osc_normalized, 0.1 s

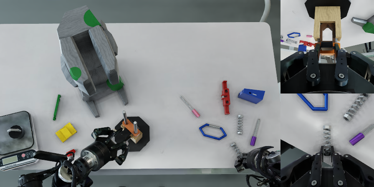R 241 -356 18, 15 9 -98, 53 -85 1, 19. L 291 77 160, 54 -53 -65, 69 72 -1, 36. Camera 141 18 1183, 28 1 -96, 2 -100 0

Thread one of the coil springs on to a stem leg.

[-0.008, 0.002, 0.060, 0.000, 0.000, 0.000, 1.00, -0.044, 0.037, 0.051, 0.000, 0.000, 0.000, 0.17]
